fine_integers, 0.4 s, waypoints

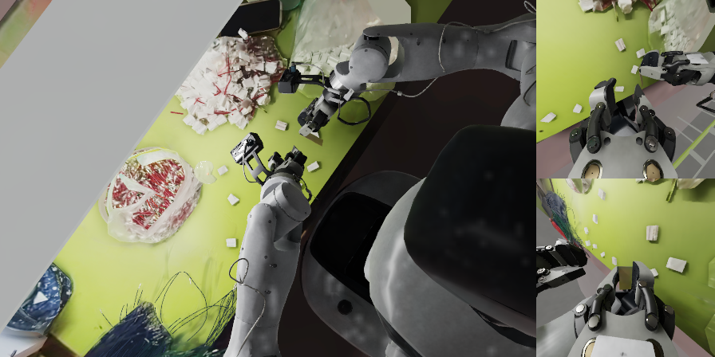R 331 -114 78, 16 69 -70, 15 -72 -68, 22. L 324 -36 123, 18 -51 -84, -24 -85 46, 28. Camera 296 98 1210, 4 -6 -100, -84 -54 0
33056,-11429,7809,-23619,-1009,-2657,2158,32354,-3629,12283,25927,-2567,3299,2821

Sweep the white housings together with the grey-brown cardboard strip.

34212,-8786,8009,-22200,2292,-2705,856,32004,-4566,11283,25058,-1531,3380,2148
